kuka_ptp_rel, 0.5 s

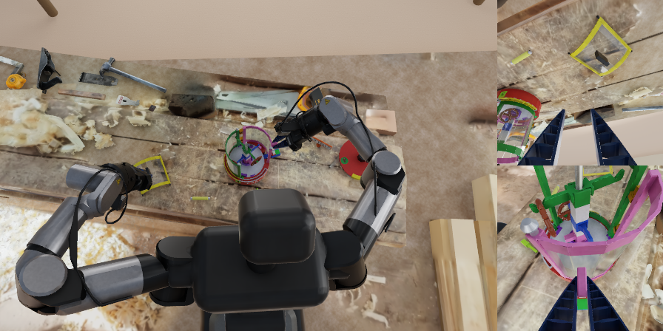R joints -74 -55 68 -64 48 -73 0, 426 -93 125, -17 68 -71, 97 25 1, 10. L joints -49 130 -54 -129 -60 -44 106, 307 357 221, 31 -15 -94, 50 87 3, 32. Camera -14 33 1271, 30 -2 -95, -5 -100 1

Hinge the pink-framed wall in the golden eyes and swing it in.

R: PTP_REL {A1 2.59, A2 -6.85, A3 0.53, A4 -14.56, A5 0.99, A6 10.52, A7 9.79}
R: GRIP(0.0)
L: GRIP(31.9)
